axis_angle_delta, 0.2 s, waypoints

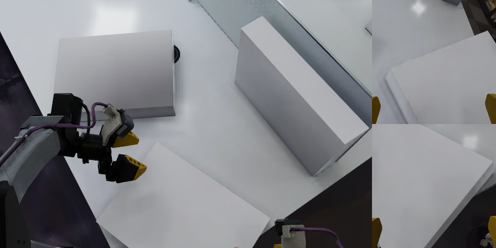R 100 -84 117, 45 52 -72, 20 -85 -49, 93. L 277 204 114, 11 -84 -53, -76 -42 49, 93. Camera 57 0 901, 36 12 -93, 14 -99 -8

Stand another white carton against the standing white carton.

right position: 0.0 0.0 -0.2; rotation: -0.25 -0.54 -0.80 1.5
left position: -1.4 1.0 -0.3; rotation: 0.70 0.65 0.28 3.7
